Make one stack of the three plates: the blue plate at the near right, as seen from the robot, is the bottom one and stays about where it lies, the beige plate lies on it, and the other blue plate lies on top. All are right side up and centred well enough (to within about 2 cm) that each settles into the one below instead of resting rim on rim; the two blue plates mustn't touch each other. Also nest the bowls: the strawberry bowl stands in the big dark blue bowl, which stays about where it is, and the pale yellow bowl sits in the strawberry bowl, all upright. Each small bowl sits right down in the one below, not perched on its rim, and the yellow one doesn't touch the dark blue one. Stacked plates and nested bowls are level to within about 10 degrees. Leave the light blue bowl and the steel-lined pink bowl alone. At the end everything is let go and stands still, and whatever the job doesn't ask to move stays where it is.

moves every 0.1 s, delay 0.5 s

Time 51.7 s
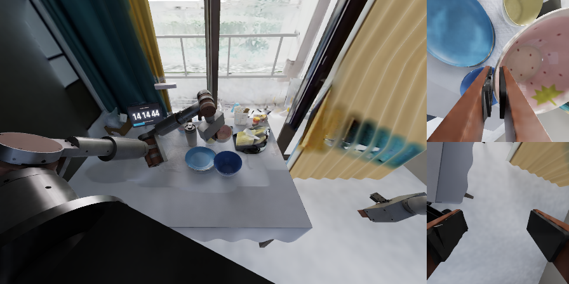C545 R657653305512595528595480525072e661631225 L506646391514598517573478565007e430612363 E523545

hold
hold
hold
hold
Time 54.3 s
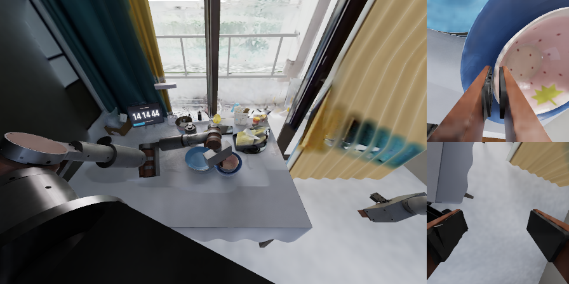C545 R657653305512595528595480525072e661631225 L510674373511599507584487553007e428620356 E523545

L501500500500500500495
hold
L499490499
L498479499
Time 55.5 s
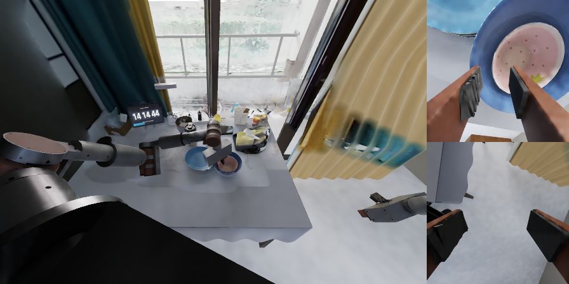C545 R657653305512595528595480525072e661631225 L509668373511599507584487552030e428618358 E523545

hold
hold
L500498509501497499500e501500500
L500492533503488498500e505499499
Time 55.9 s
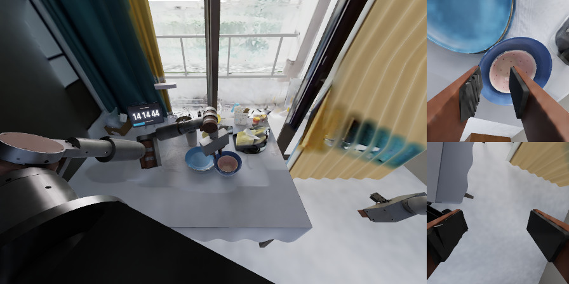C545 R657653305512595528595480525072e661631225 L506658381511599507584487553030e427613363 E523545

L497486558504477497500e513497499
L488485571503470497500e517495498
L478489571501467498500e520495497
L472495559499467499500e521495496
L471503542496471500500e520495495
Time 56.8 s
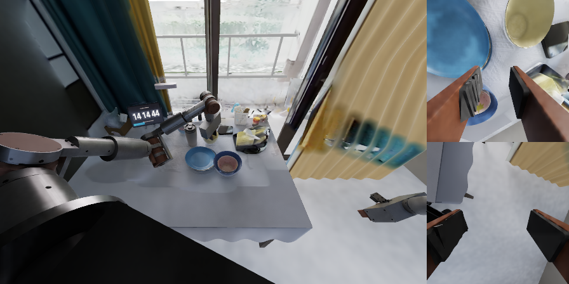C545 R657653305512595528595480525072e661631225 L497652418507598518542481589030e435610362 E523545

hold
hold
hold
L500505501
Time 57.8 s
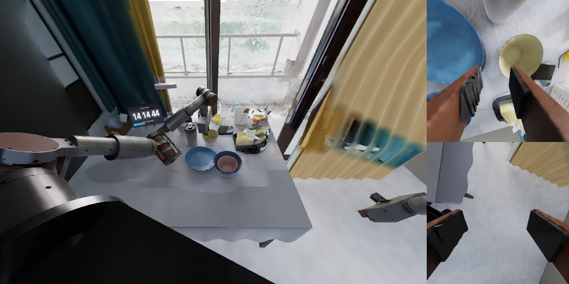C545 R657653305512595528595480525072e661631225 L490655426503599514522486597030e440609360 E523545

L500511502
L500511502
L500511502
L500510502
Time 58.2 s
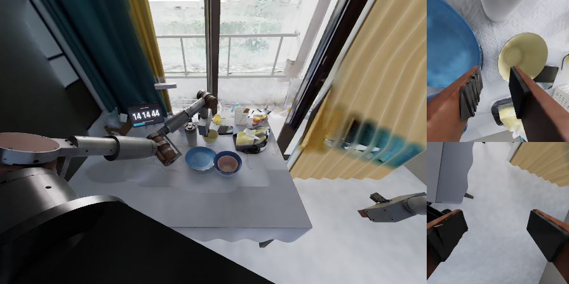C545 R657653305512595528595480525072e661631225 L490660427503599514521486597030e440610360 E523545

L500511502
L500511502
L500511502500501500500
L501511502
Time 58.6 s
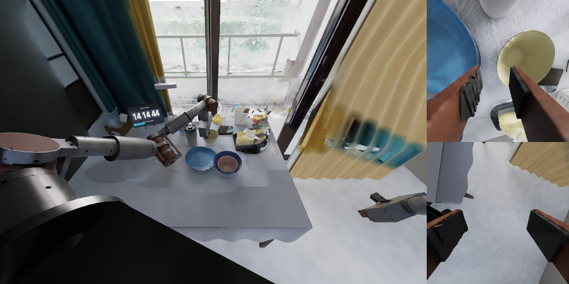C545 R657653305512595528595480525072e661631225 L490665428503599514521486597030e440610360 E523545

L500510501
L500510501
L500510502
L500510501
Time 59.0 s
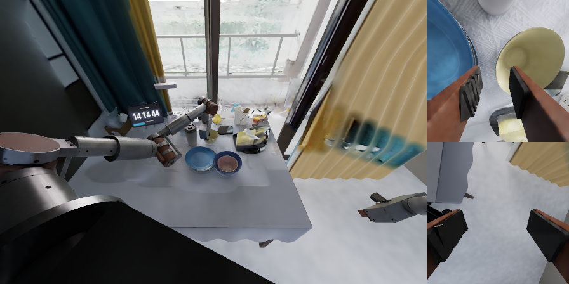C545 R657653305512595528595480525072e661631225 L490670429503599514521485597030e440610359 E523545

L500510501
L500505500499500500470
L500501500499500500470
L500500500500500500491
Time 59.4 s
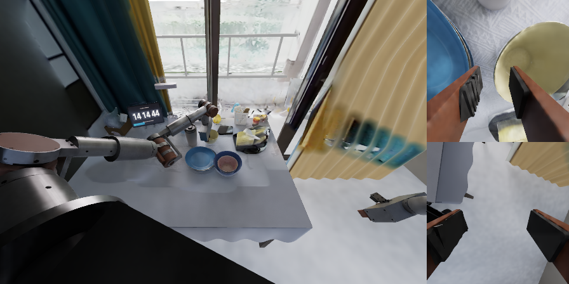C545 R657653305512595528595480525072e661631225 L490675430503599514522485596030e440611359 E523545

L500499500500500500494
L500500500500500500494
L500500500500500500494
L501489498
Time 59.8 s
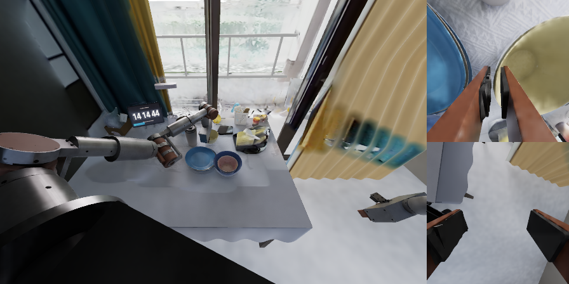C545 R657653305512595528595480525072e661631225 L490678430503599513522486597008e440611359 E523545

L502477496
L506473488
L510472479
L511477481
L508484484
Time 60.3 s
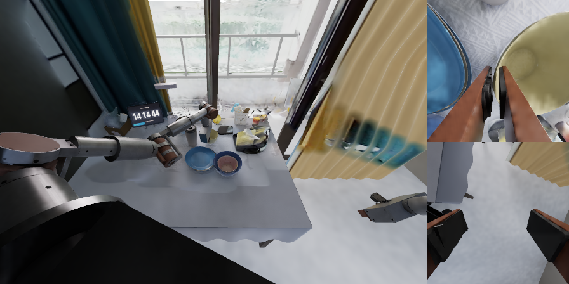C545 R657653305512595528595480525072e661631225 L490677430503599513522486597007e441610359 E523545

L504492492
L501499499
hold
hold
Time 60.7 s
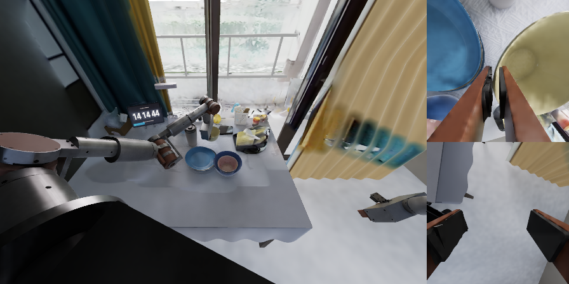C545 R657653305512595528595480525072e661631225 L493666424503599513522486597007e441612358 E523545

hold
hold
L504495499501504499494e498500501
L515484493503514498494e492498505
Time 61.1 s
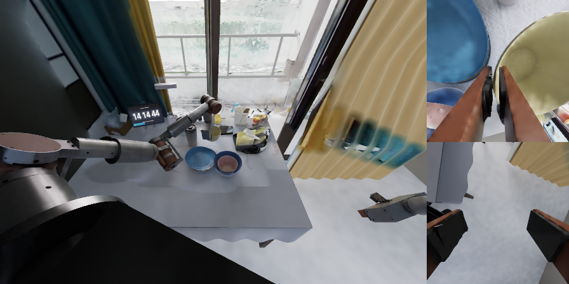C545 R657653305512595528595480525072e661631225 L495663420504599513522486597007e441613357 E523545

L526474480505525498494e486496510
L531471463505535498494e481495512
L528477443503542500494e479493513
L519488428501544503494e479493513
L505498425499541505494e481493511
L496502434497534505494e485495508
L494503459498521503494e490497505
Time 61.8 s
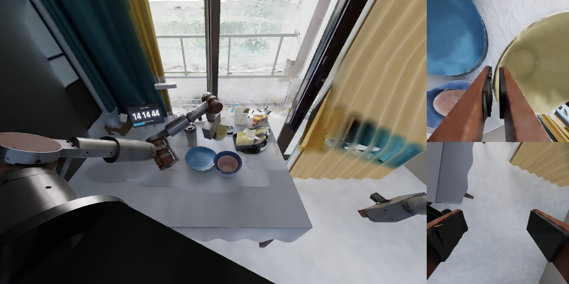C545 R657653305512595528595480525072e661631225 L504655413511598516548480586007e438612359 E523545

L496502486500507501494e495499502
L499501498
hold
hold
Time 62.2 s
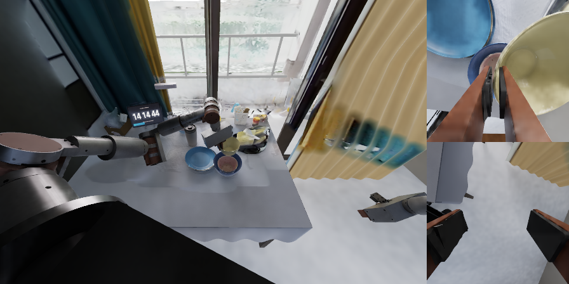C545 R657653305512595528595480525072e661631225 L510651380514599506592484535007e430609364 E523545

hold
L499504500
L499509500
L499511500
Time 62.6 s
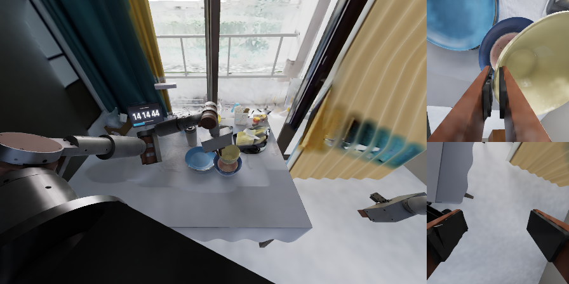C545 R657653305512595528595480525072e661631225 L508651376514599504595486529007e428609365 E523545

L499511500
L499511500
L500512500
L500512500
L499511500
L499511500
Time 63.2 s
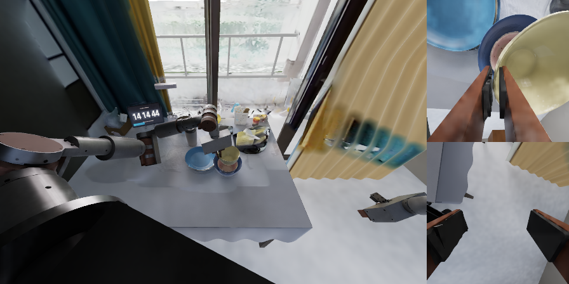C545 R657653305512595528595480525072e661631225 L508655376514599504595485529007e427610364 E523545

L500511500
L500511500
L499511500
L499511499
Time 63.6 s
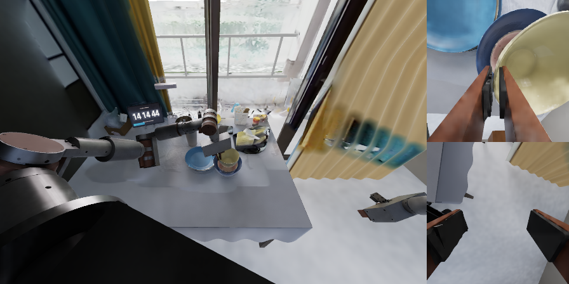C545 R657653305512595528595480525072e661631225 L508660376514599504595485529007e426612363 E523545

L500511499
L500511500
L500511500
L500510500
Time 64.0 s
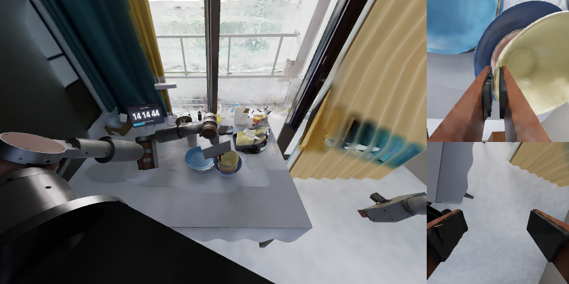C545 R657653305512595528595480525072e661631225 L508664376514599504595486529007e425614362 E523545

L499509500
L499504499499500500514
L500501499499500500508
hold
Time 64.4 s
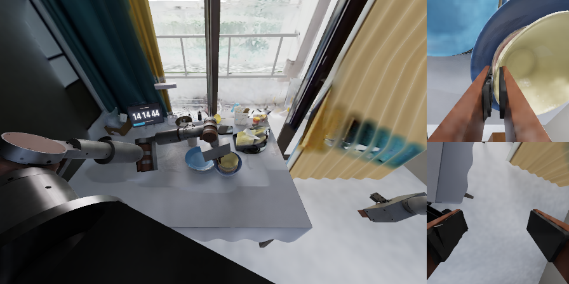C545 R657653305512595528595480525072e661631225 L508669376514599504595486529007e424616361 E523545

hold
hold
hold
hold
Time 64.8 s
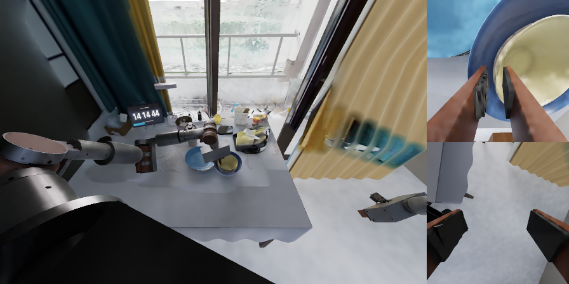C545 R657653305512595528595480525072e661631225 L507672376513599504595486529016e423617360 E523545

L499490500
L498480499
L498474494500500500540
L498472489500500500540
L499467484501500500525
L499463481501500500505
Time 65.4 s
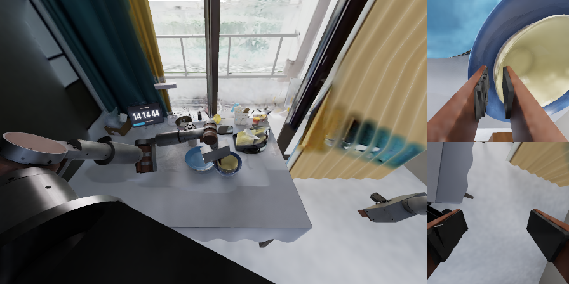C545 R657653305512595528595480525072e661631225 L507671375513599503595486529015e424616361 E523545

L501470484
L501477488
L500488494
L501497499
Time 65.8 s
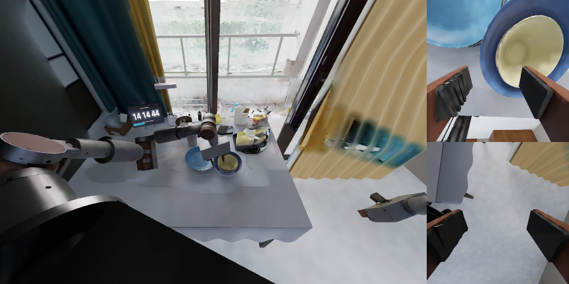C545 R657653305512595528595480525072e661631225 L506659371513599504595487529059e425614362 E523545

hold
hold
hold
hold
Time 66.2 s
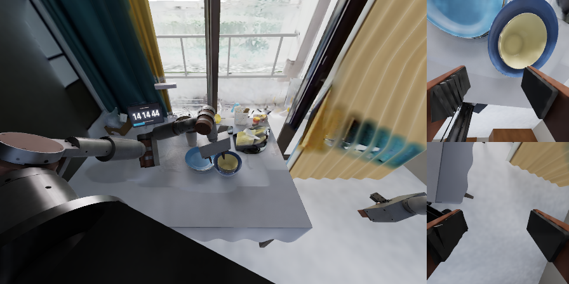C545 R657653305512595528595480525072e661631225 L506649366513599504595486529060e427612364 E523545

hold
hold
hold
hold
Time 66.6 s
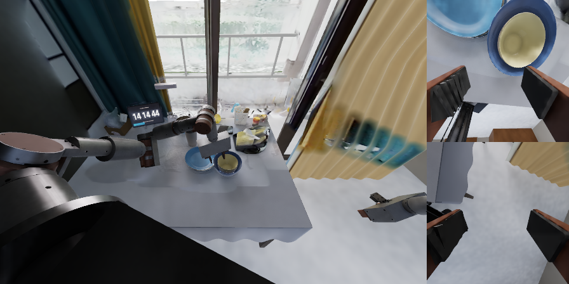C545 R657653305512595528595480525072e661631225 L506649366513599504595486529060e427611364 E523545

hold
hold
hold
hold
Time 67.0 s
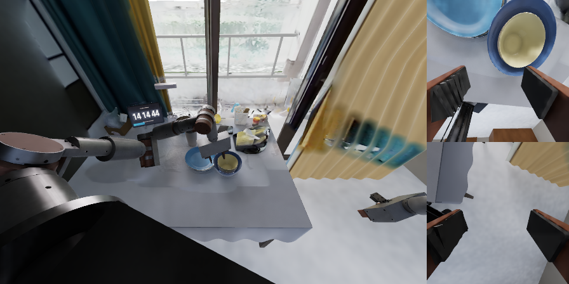C545 R657653305512595528595480525072e661631225 L506649366513599504595486529060e427611364 E523545

done
